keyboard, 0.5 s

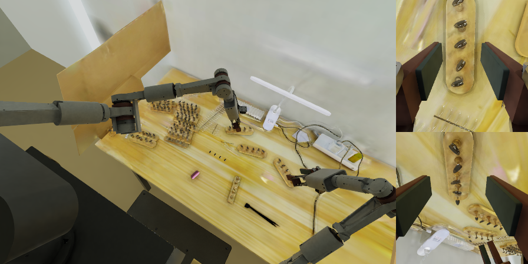R 378 779 291, -18 88 43, -92 0 -39, 54. L 184 801 531, 33 94 -1, -4 0 -100, 39. Camera 853, 0 85 53, 100 0 0

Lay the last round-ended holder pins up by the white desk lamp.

R> z2 L> a11 r24 s1
